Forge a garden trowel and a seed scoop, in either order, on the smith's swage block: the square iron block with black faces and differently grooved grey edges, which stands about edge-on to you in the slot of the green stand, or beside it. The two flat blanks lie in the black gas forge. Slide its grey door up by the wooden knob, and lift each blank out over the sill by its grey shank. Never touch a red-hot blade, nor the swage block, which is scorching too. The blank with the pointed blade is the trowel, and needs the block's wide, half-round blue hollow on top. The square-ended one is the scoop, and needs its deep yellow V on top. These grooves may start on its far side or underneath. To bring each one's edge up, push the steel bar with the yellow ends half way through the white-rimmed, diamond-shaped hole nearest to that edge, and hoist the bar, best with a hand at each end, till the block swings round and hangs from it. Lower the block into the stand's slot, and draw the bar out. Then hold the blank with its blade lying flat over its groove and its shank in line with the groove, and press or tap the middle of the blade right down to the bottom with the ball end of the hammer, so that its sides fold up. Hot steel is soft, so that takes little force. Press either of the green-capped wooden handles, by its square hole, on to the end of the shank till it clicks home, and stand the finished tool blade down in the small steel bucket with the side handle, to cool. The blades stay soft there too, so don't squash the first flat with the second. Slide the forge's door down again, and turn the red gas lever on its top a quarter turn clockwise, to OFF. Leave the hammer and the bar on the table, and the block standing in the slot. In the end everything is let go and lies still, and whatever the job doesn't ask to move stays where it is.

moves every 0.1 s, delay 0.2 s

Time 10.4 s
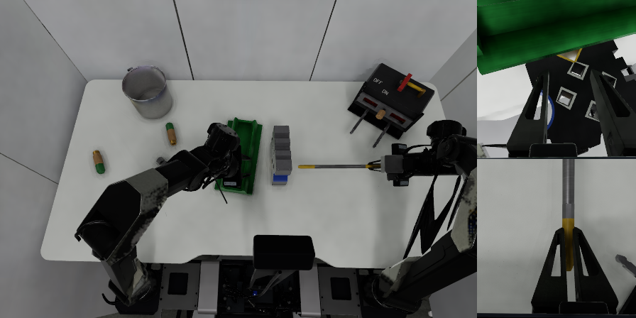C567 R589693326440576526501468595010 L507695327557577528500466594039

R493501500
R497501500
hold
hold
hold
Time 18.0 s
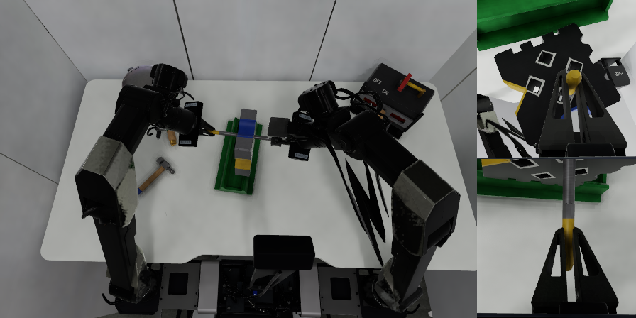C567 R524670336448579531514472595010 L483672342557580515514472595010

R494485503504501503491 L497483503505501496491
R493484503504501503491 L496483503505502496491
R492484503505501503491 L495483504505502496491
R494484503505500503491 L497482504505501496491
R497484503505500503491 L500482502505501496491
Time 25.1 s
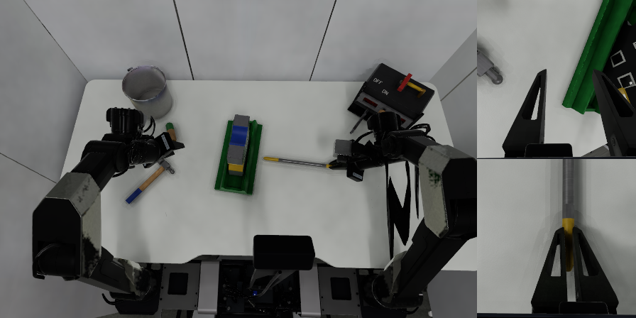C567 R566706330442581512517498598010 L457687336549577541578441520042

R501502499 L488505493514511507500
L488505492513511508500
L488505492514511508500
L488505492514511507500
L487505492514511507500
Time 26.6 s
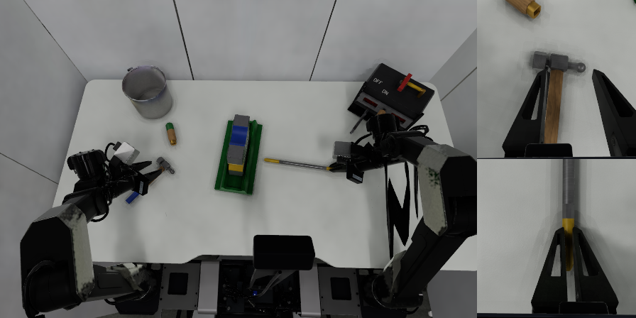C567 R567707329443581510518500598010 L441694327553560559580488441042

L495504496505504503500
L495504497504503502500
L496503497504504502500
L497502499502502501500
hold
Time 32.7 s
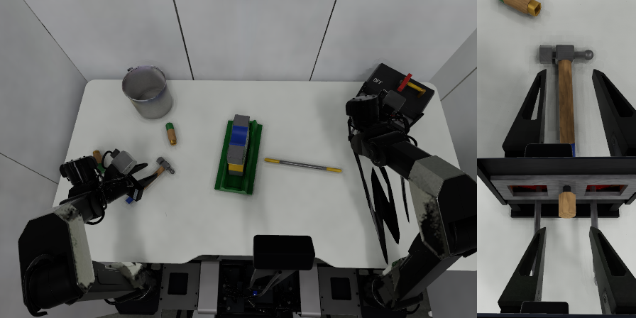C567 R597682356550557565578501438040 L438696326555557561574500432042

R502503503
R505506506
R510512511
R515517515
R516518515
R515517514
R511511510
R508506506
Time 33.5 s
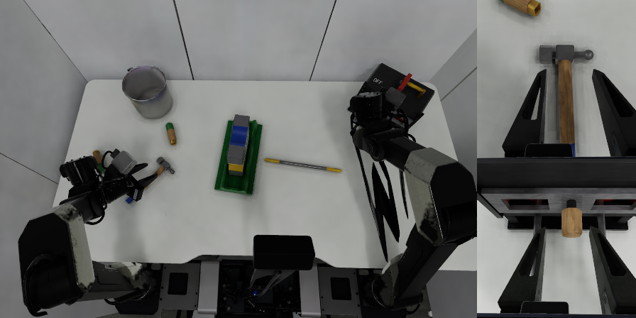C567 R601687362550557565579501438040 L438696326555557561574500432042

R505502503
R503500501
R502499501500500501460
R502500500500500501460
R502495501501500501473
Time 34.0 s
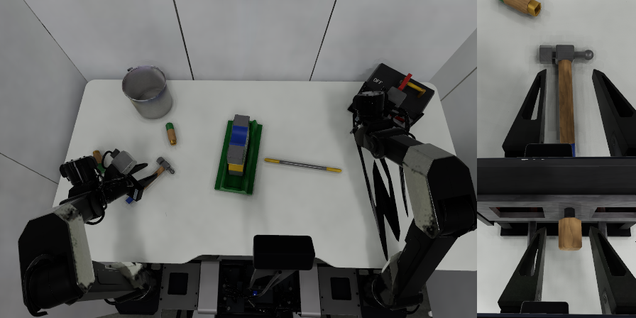C567 R603689364550557565578501438034 L438696326555557561574500432042

R501492501501500501483
R501485501500500501483
R501478501501500500483
R501471501
R500469501
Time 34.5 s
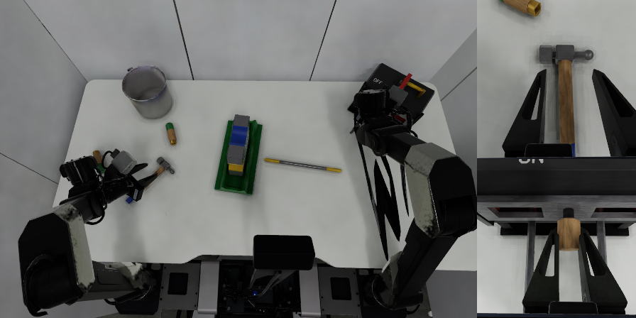C567 R603688364550559563578500438018 L438696326555557561574500432042

R500472501
R501477501
R501484501
R501488501
R501490501
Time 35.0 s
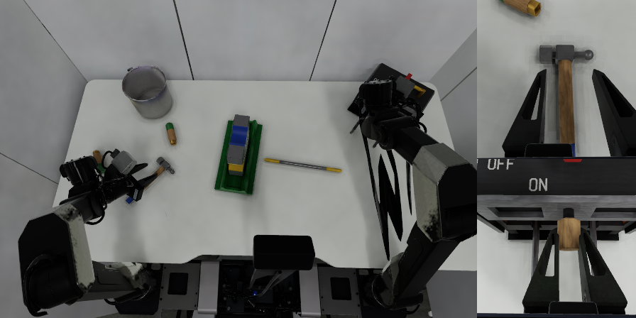C567 R603680364550559563578500438018 L438696326555557561574500432042

R501491501
R496492495504500499524
R492494489505500498524
R484501479507500496507
R480514473507499494492
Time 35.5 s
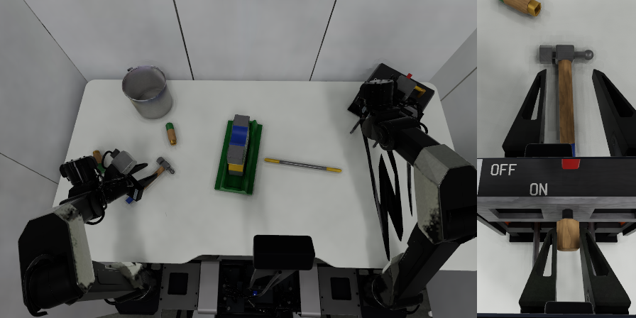C567 R603677364551556565578501438029 L438696326555557561574500432042

R482519476504499495493
R486520480503499495500
R490517485504500495500
R490518485503499496500
R492516488502499496500
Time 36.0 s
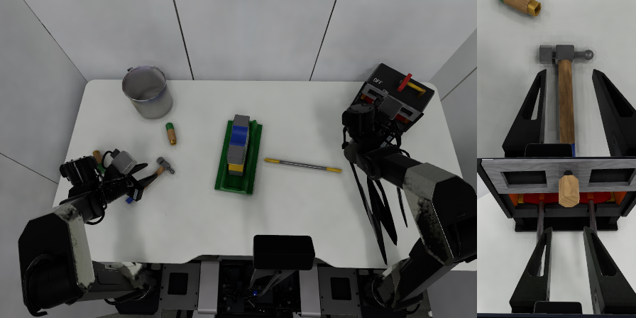C567 R596680355556542572578503438030 L438696326555557561574500432042

R494514490501500497500
R495512492500500498500
R496512493500500498500
R497512494500500497500
R496513493500500497500
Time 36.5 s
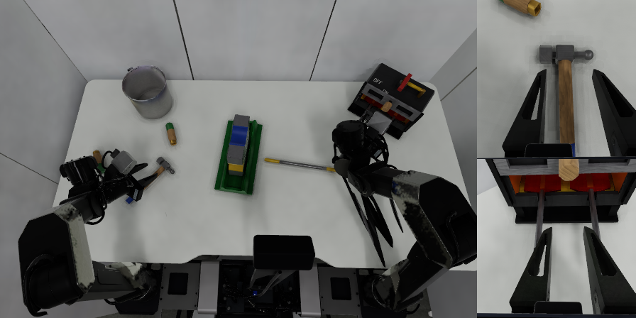C567 R593682351557534574578504438030 L438696326555557561574500432042

R496513493500500497500
R497512494
R499511496
R500508498
R500507498
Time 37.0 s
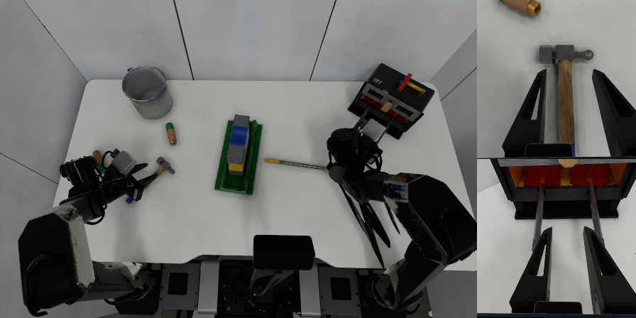C567 R591685349558530575578503438030 L438696326555557561574500432042

R500507498
R500506498
R500505498
R500503499
hold
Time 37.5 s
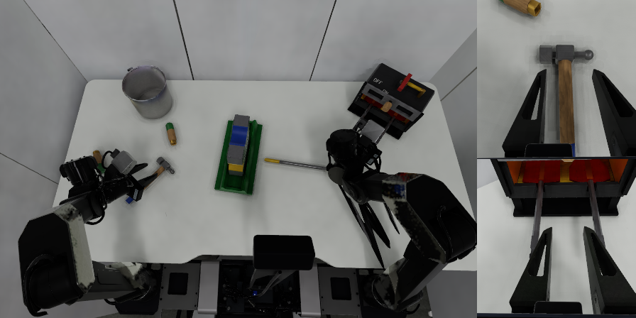C567 R591686349559531575578502438030 L438696326555557561574500432042

hold
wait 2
R502501501498500502500 L499505500
R505502501496500504500 L498511500
R511502504492500507500 L498520499
R517502506490500509500 L499526498
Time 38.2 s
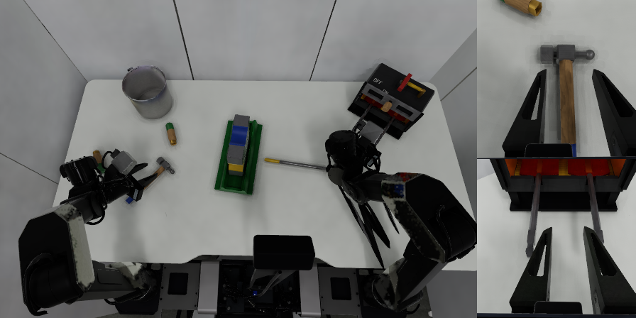C567 R591688348558534574579500438030 L438696326555557561574501432042

R521500507488501511500 L500524498
R522501507487502512500 L500520498
R523500507486502512500 L500511499
R523501507486502512500 L500506499
R522503509489502510500
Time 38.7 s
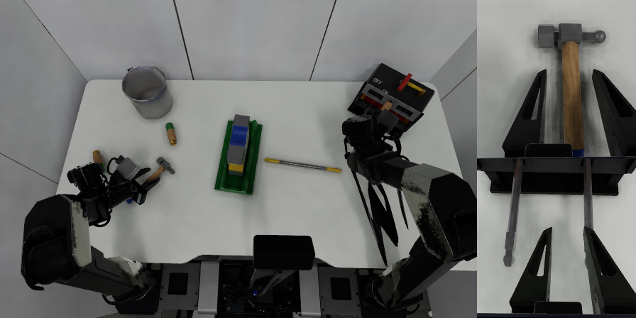C567 R598693350549560564580500439030 L437705326555557561574501432042

R520507510490502508500
R516510509493502505500 L500500500500500500460
R513510510497501503500 L500500500500500500460
R508508507 L500495500500500500472
R506504505 L500490500500500500486
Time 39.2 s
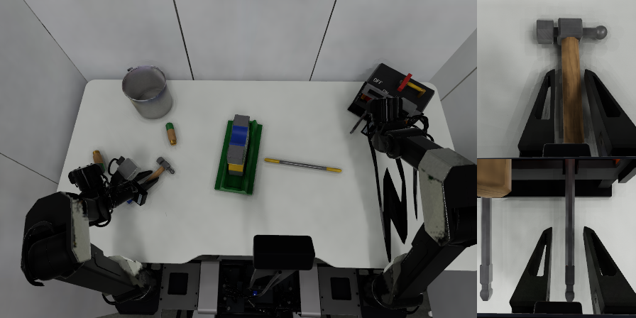C567 R606696353540576551578501438030 L437706325555557561574500432022

R503500504 L500485500500500500486
R502499502 L500479501501500501486
R501498502501501500470 L499481503
R501498502501501500470 L499485503503500501490
R501496502501500500484 L500492502
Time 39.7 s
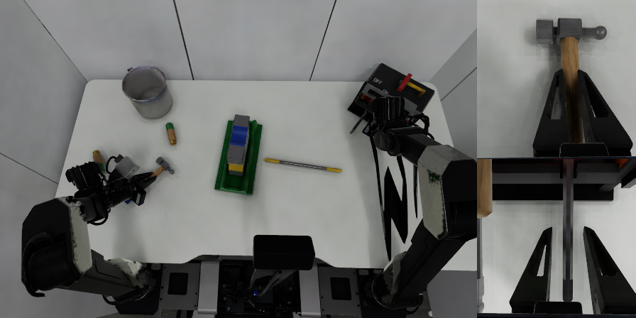C567 R607698354539577550578501438023 L437703324556558559574497433015

R501494501501500500493 L500495501
R501489501501501500493 L500496501
R501487501501501500493 L500497502
R501485502 L500497502
R501485502 L500497501
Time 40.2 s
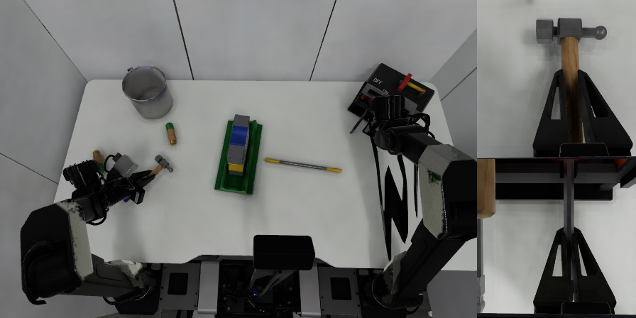C567 R607698354539578549578500438008 L437701324556558560574498433015

R501487503 L500497501
R501487503 L500497501
R501487502
R501485501
R501487501
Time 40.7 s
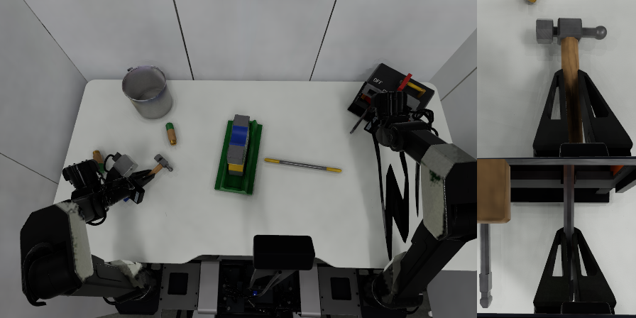C567 R607695354539578549578500438008 L437700325556557560574499433015

R501490502
R501493502
R501493502
R501493501
R501494501
R501495501
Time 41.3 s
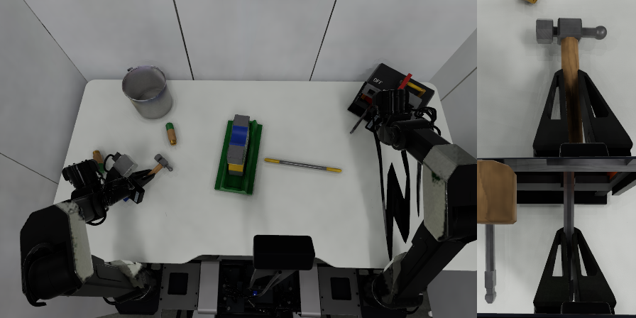C567 R607693354539578549578500438008 L437700325556557560574499433015

R501496501
R501498501
hold
hold
hold
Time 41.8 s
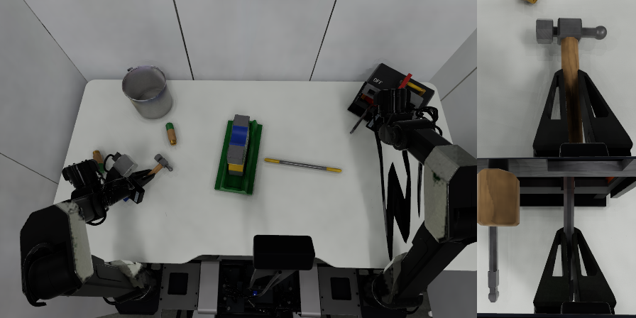C567 R608691355539577550578501438008 L437700325556557560574499433015

hold
R495500493
R490500486
R481500477
R475501472
R475501471
R476501470
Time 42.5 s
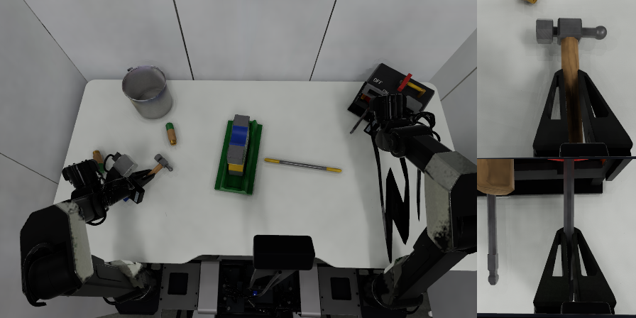C567 R604690349540576551577502436008 L437700325556557560574499433015

R475502468
R474502467498497500493
R482502478498497500493
R483498479499494499493
R480495475499492499493
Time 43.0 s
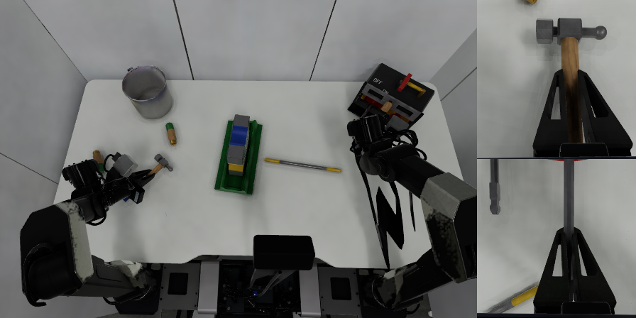C567 R593690336539577551578502437008 L437700325556557560574499433015

R479494473499492500493
R480490475499488499493
R478487475499483499493
R484490482499487500493
R484489484500486500493
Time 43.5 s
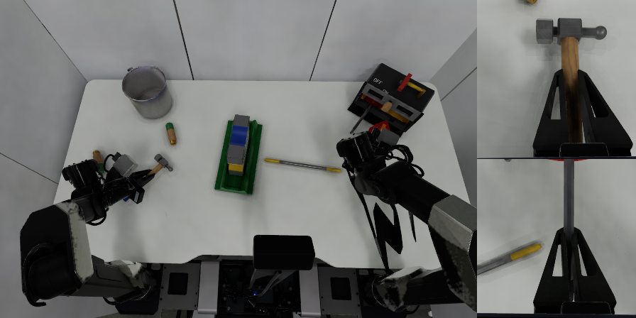C567 R584686326532577556586501449008 L437700325556557560574499433015

R481488482499482499493
R477485479499479500493 L502497502502501502490
R477484481500479500493 L504494503504502503490
R477485484500479500493 L508487507509504505490
R476485486500479500493 L512481509512506507490
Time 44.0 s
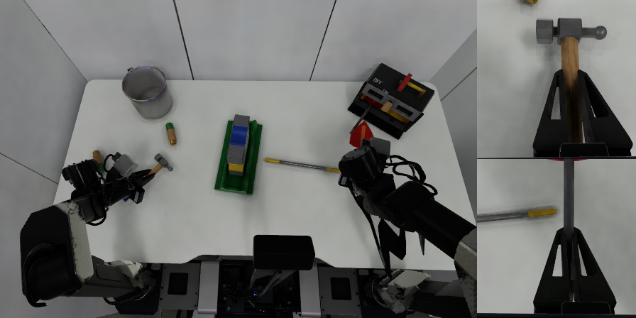C567 R575680318515577562597501476008 L437699325555557561574501432015

R477487489500480501493 L516476510515508509490
R477488490500479501493 L518474511517509510490
R478489493500479500493 L519473512518509510490
R478489495500480500493 L520474511517509510490
R478491498499480500493 L520474510517509510490
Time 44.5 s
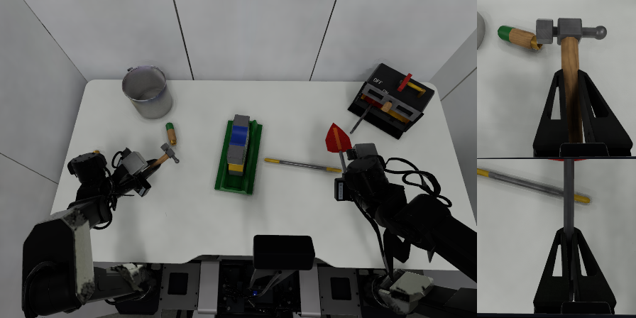C567 R564673313492577563599501512008 L444690329556550566564525427015

R478492499499480500493 L521474510517509510490
R479494502499480500493 L521475510517509510490
R480497505499480500493 L522475510518509510490
R481499508499481500493 L522475509518509509490
R481499510499481500493 L523476508517509509490
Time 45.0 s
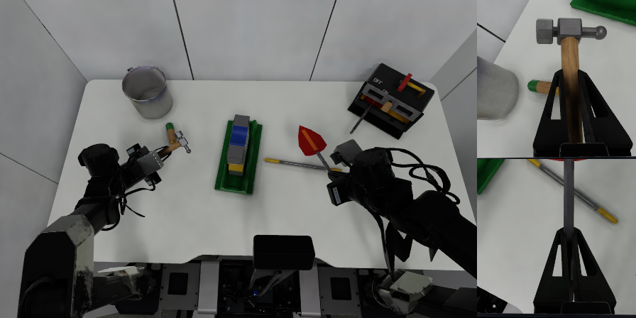C567 R553668312469576557588501547008 L454678334560540570546554430015

R481500513499481500493 L523477508517509509490
R481501514499481499493 L523477508517509509490
R481503517499481499493 L523479508516508509490
R481504518498481500493 L524480507516508509490
R482505522498481500493 L525481506517509509490
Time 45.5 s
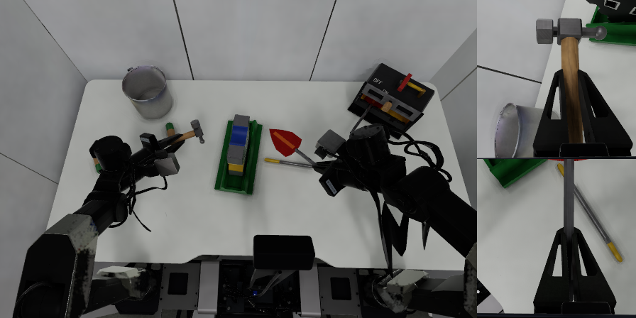C567 R544667317452576543566500575008 L465667337566529569525579443015

R482506523498481499493 L524481506517509509490
R481508526498481500493 L524483506516508509490
R481509527498481500493 L524483505516508509490
R479510527498483500493 L525483503516508509490
R477510524498486500493 L524484503515508508490
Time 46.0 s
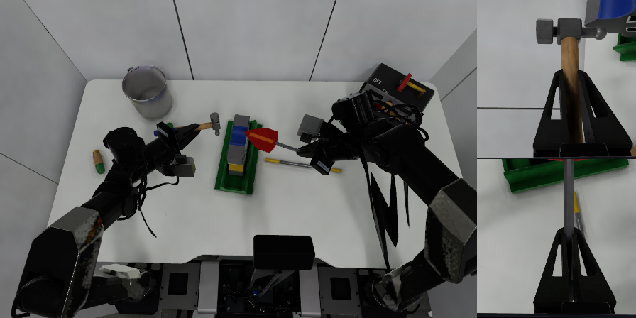C567 R535668327440577523535499594008 L477659339573521566504594467015

R484508515498492500493 L516490503510505505490
R483507508498496500493 L513493503508504504490
R481504503499497501493 L512494502508504505490
R479505502499497501493 L513493502508504505490
R485506501498497500493 L509496501506502503490
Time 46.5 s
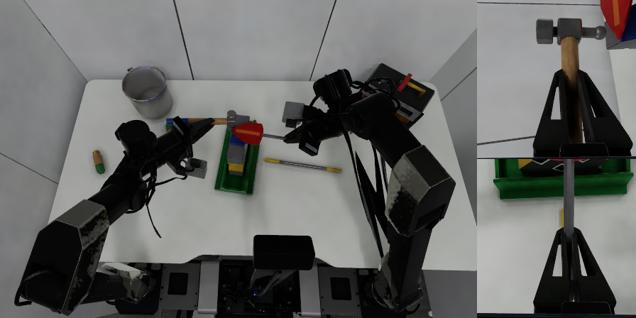C567 R528671336438578513520500598008 L485653339578516561490599487015

R488505500 L507502501505502502490
R489505499 L506506502505502502490
R490504498 L506509502503502502490
R492504498 L505507501502501502490
R495503499 L503507501
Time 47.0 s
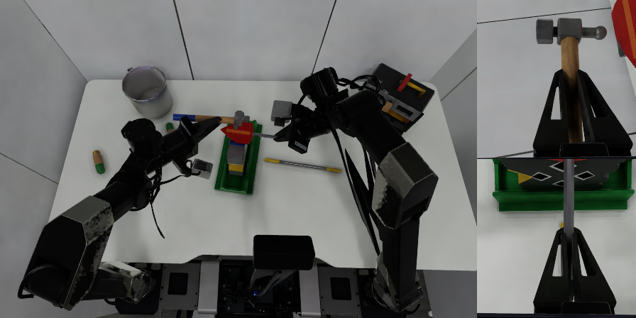C567 R523672337438578511518501598008 L489652340580514558485599498015

R496503498 L501507501
R496502498 L500509501
R497503497 L500507501
R497503497 L500503501
R498502498
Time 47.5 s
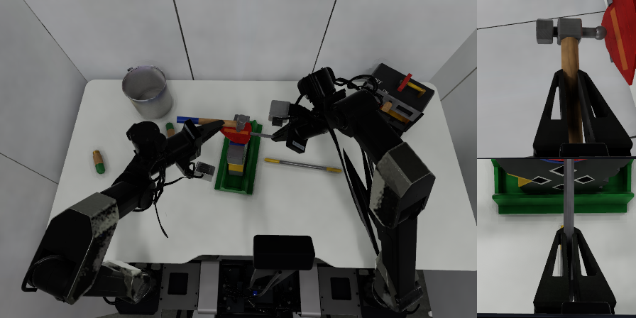C567 R522672337438578511518500598008 L490656339581514557484599499015

R498502499
R499501499
hold
hold
hold
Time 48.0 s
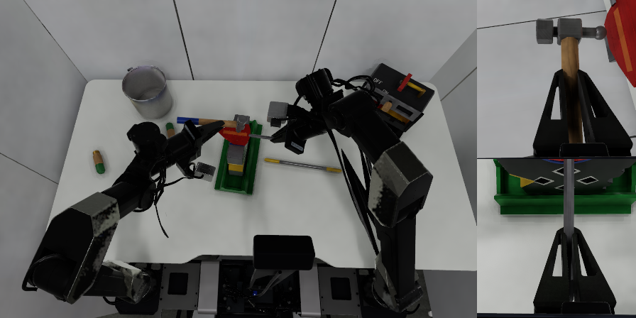C567 R521673337438578510517502598008 L490656339580514558484599499015

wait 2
R500501500 L500502501
L500504501
R500503500501500501493 L499508500
R500504500 L499510500
R501504499 L499510500
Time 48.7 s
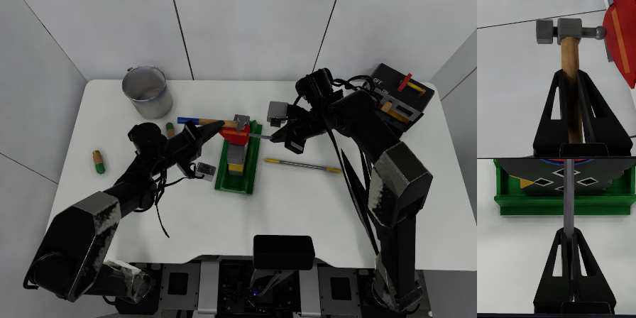C567 R521673337437577510517501599008 L490657340580514558484599499015

R501503499 L500509501
R501502499 L500507501
R501501499 L499506501
R500502500 L499506500
R500502500 L499507500
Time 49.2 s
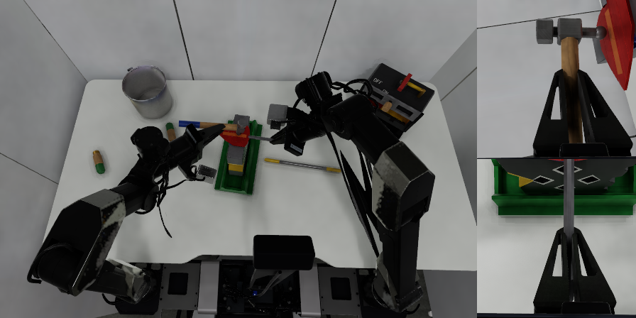C567 R521675337437577510517501599008 L490661340580514558484599499015

R501503500 L499508500
R501505500 L499509500
R501506499 L500509500
R501507499 L499510500
R501508499 L499511500
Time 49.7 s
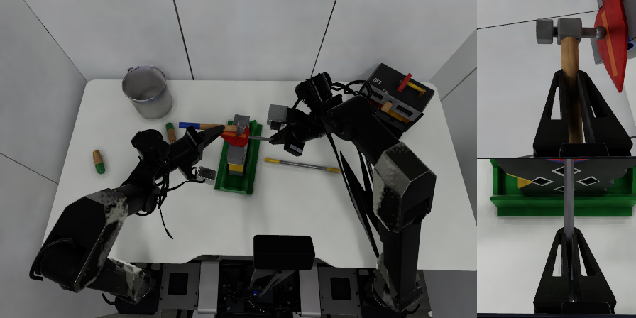C567 R520675337436576511517500599008 L490662339580512558484599502015

R501509499 L499513500
R502509499 L500513499
R502508499 L500512499
R503507499 L501510499
R504506499 L502509500
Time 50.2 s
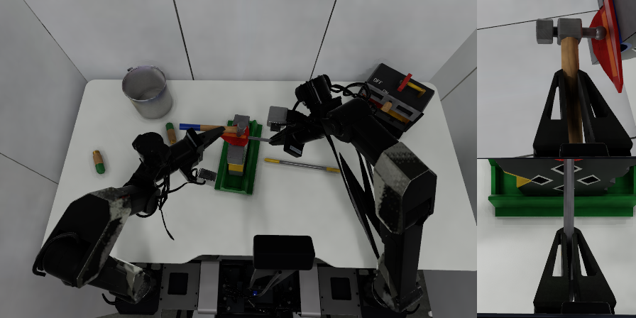C567 R520677337436576511517500599008 L490663339580510558485599503015

R505505499 L502508500
R504504499 L502508500
R503503499 L500508500
R502503500 L498507500
R501503500 L497507500
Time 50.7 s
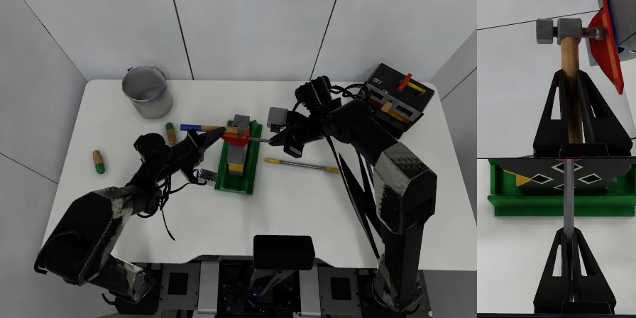C567 R520677337436576511517500599008 L491664339580510559485599503015

R499503500 L496507500497500501490
R499503500 L496507499
R499503501 L496507500
R499503501 L497507500
R499503500 L498507500
R499503500 L498507500
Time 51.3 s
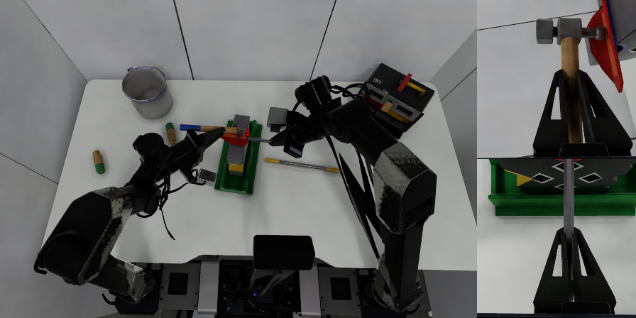C567 R520677337436576511517500599008 L490664339581510558485599503015

R499503500 L498507500
R500503500 L498507500
L499505500
L500503500
L500503500
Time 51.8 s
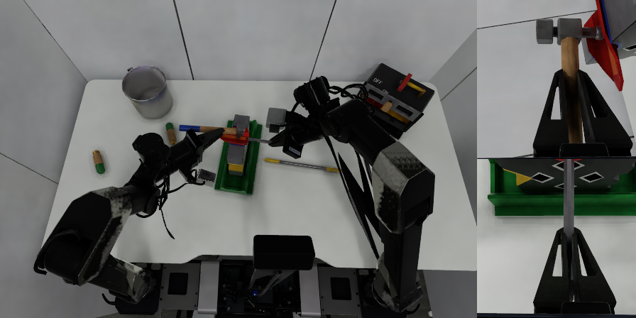C567 R520678337437577510517501599008 L490665339580512558484599502015

L500503500
L500502500
L501502500
L500502500
L500502500
L500502500
L500502500
L500502500
L500502500
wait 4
L500493499
L500485499
L498471499499499499490
L496457499500498497490
L490456500499495493490
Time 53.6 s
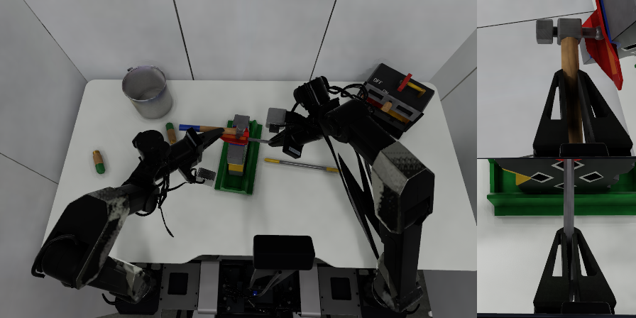C567 R520678337437577511517501598008 L490665339580516558483598497015

L484459500498492490490
L479470499496490489490
L478477498495490488490
L477482498494490488490
L477485498493490489490
